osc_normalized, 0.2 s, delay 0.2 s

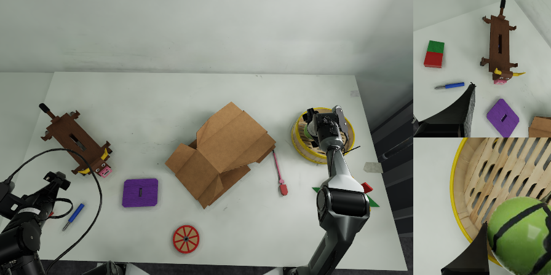R 501 -396 81, 34 -21 -92, -92 -27 -28, 72. L 203 398 300, 60 32 -74, 73 -60 33, 100. Camera 62 -21 943, 42 2 -91, 2 -100 -2

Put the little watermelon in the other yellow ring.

[-0.104, -0.046, 0.065, 0.017, -0.021, -0.076, -0.34, 0.000, 0.000, 0.000, 0.000, 0.000, 0.000, -1.00]
